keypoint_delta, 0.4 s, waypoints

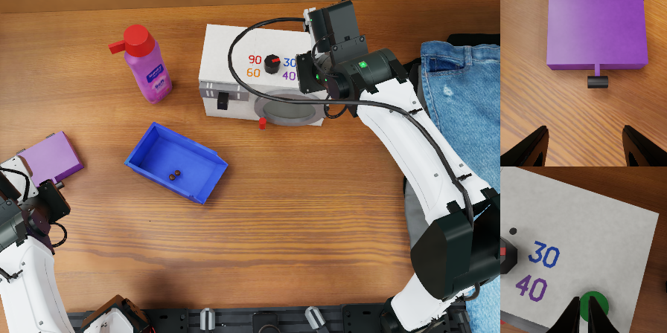R 123 684 435, -9 80 60, 98 -4 20, 6. L -394 775 200, -30 83 47, 84 0 54, 48. Camera 894, 0 95 33, 100 0 0

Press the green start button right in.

R516500500483500493469502495 L500500500504500503496500498
